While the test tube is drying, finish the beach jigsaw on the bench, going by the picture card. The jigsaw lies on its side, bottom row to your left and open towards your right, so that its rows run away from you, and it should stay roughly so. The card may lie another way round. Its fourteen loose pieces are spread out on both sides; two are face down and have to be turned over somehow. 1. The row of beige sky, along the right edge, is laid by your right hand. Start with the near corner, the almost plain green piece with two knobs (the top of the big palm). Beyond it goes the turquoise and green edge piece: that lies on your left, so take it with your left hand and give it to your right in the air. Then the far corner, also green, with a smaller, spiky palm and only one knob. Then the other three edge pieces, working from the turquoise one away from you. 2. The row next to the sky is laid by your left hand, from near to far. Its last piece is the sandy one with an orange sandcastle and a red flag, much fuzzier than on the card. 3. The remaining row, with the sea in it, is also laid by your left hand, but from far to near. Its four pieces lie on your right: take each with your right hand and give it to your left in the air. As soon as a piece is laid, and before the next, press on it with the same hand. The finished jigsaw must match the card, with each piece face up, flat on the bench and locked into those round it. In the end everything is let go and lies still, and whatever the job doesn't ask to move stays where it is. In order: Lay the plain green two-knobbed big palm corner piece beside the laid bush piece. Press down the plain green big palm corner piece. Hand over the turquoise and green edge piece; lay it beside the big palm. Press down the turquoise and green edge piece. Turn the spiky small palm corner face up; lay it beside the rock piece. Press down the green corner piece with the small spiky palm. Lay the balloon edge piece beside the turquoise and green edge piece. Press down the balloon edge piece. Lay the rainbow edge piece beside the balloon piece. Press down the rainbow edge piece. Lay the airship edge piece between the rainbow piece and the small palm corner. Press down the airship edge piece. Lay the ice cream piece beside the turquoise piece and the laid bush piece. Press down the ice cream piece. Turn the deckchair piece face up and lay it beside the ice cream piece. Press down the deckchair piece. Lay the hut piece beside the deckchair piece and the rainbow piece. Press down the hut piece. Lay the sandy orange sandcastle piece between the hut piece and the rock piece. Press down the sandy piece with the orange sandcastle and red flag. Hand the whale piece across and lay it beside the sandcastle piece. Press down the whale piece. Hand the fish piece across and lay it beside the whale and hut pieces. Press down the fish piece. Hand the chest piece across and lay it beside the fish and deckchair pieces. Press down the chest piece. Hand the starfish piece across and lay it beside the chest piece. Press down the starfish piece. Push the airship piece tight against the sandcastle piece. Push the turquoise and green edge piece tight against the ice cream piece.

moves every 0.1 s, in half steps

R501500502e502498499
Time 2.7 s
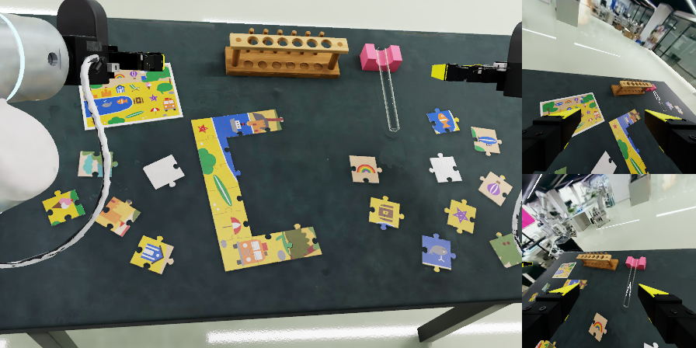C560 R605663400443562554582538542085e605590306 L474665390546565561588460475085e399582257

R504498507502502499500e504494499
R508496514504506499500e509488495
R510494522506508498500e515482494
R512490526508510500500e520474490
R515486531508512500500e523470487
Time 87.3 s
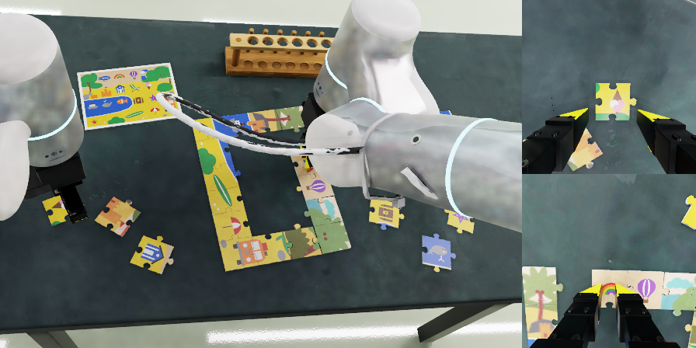C560 R553712380501600500527500404016e599576290 L450710350500600500453500588064e422564261

R503508497
R503508497
R503506497
R503506497
R503506497
R501506498
R501506498
R503506497
R503506497
R499498502
R496490507
R496478507
R496466507
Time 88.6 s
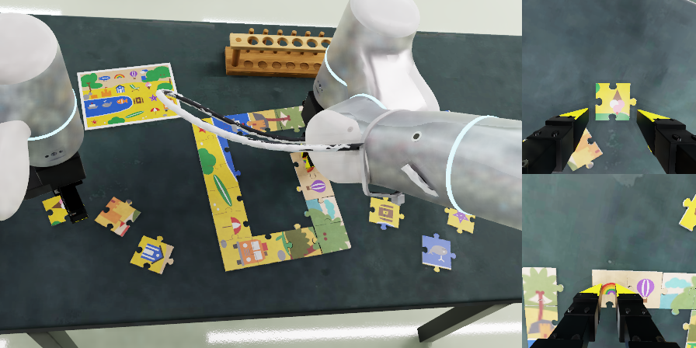C560 R553711379501600498527498404016e600576290 L450710350500600500453500588064e422564261

R515462508502494501500
R531462512502488501500
R573462516501476502500
R608462521501464502500
R637472527499462502540
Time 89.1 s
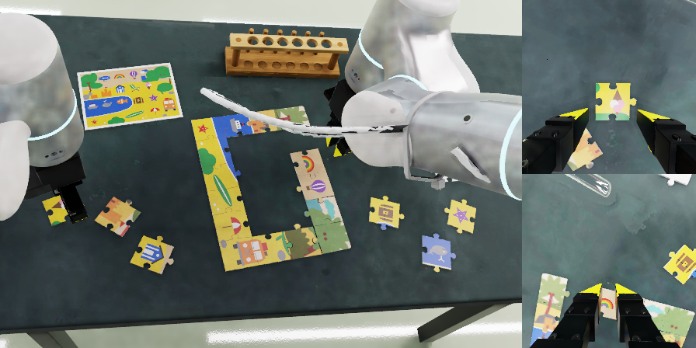C560 R568703383502600500551499414023e612570290 L450710350500600500453500588064e422564261

R649484528499458502540
R653494527499458502537
R653498525499458502518
R653498525499458502507
R652498523499458502500
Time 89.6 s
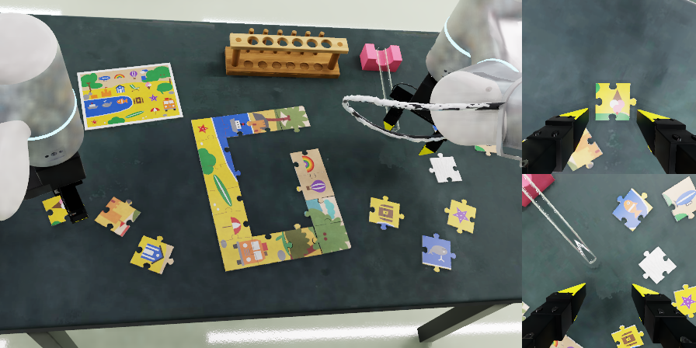C560 R603702389501600500584499446066e637569294 L450710350500600500453500588064e422564261

R653498525499458502500
R653498525499458502500
R646504524499462502500
R638510525501464502500
R616526521501470502500
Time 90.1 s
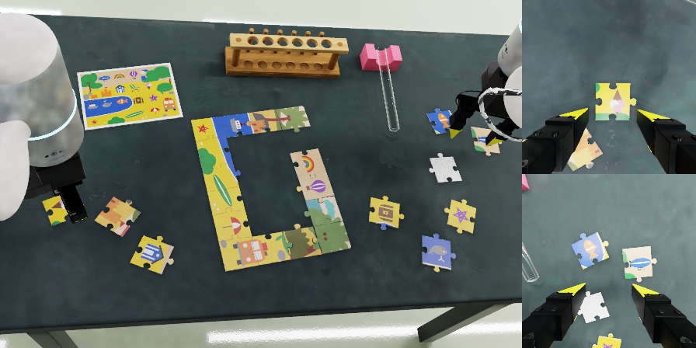C560 R637704394501600500599499486066e657572295 L450710350500600500453500588064e422564261

R596540516501476502500
R565536510500484500500
R543528504498492501500
R521512507
R508502506
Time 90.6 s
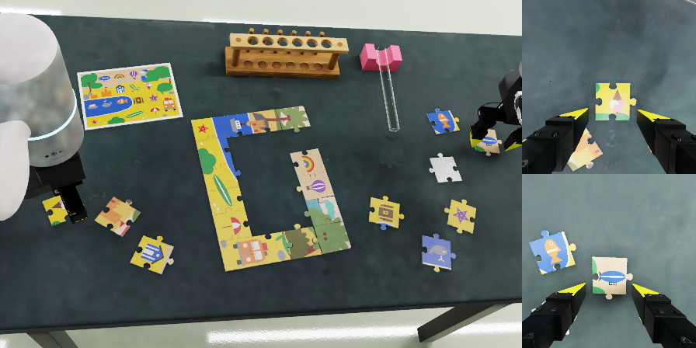C560 R650710396500600499600499497066e664577298 L450710350500600500453500588064e422564261

R501498504
R497496503
R499496502
R499496504
R499496502
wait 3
R500502500500500500491
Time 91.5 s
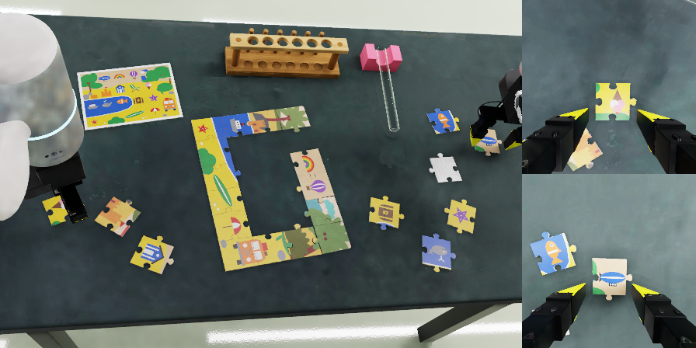C560 R650710396500600500600500497064e664577298 L450710350500600500453500588064e422564261

R500506500500502500491
R501508498502502499494
R501510498
R502510493
R501508498
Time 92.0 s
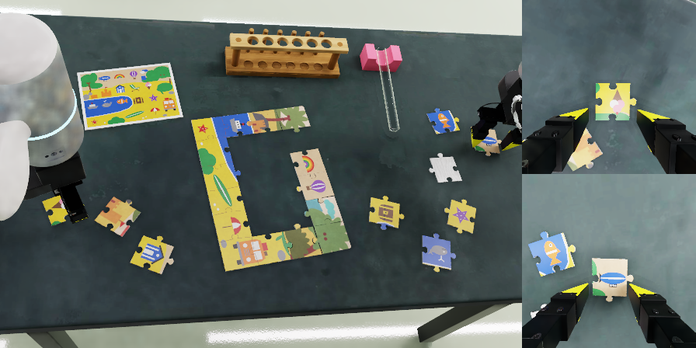C560 R650711396500600501600500496057e664577298 L450710350500600500453500588064e422564261

R502510499
R501510498
R503510497
R501508498
R501508498
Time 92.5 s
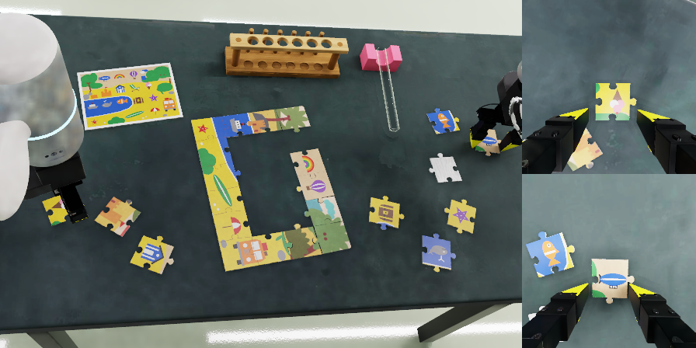C560 R649712397500600501600500496057e663577298 L450710350500600500453500588064e422564261

R501506498
R501506498
R502504499
hold
hold
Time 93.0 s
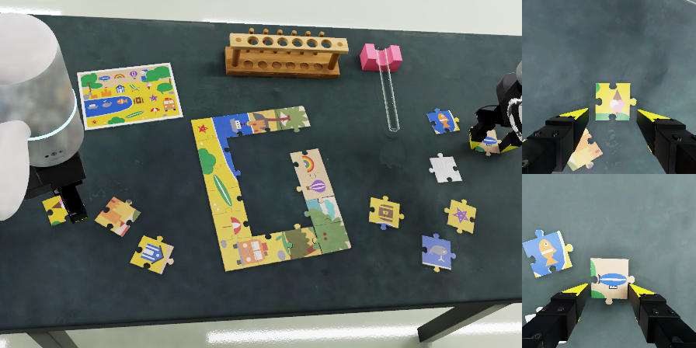C560 R650713396501600501600499496057e663577298 L450710350500600500453500588064e422564261

hold
hold
R500500500500500500489
R500500500500500500489
R500500500500500500493
R500500500500500500494
R500500500500500500494
R500500500500500500504
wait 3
R501492502
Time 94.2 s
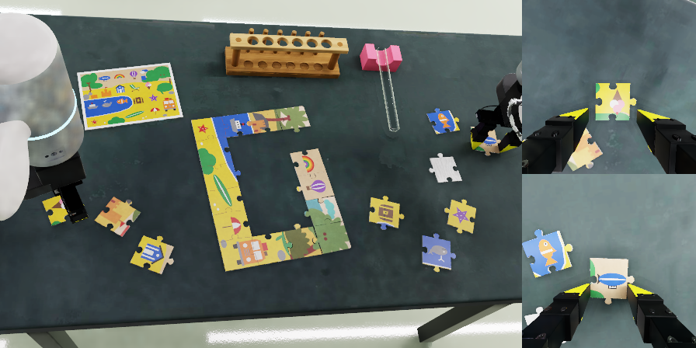C560 R650713396501600500600499496052e663577298 L450710350500600500453500588064e422564261

R500484506
R500472506
R498460507
R479460506502508501500
R462464505502514501500
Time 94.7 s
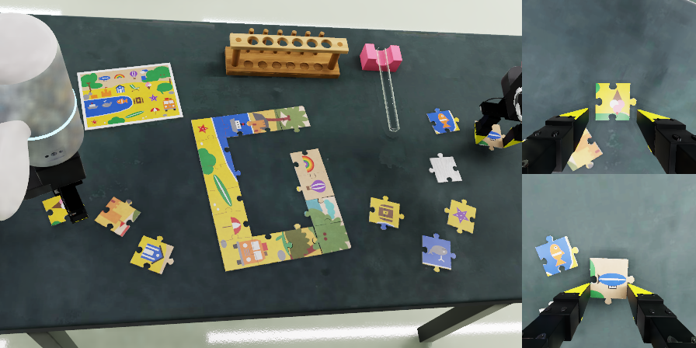C560 R648707396501600500600499491052e662575297 L450710350500600500453500588064e422564261

R421464500500526500500
R387464497500540500500
R358472499502544499500
R348482498502546499500
R344492495501546498500
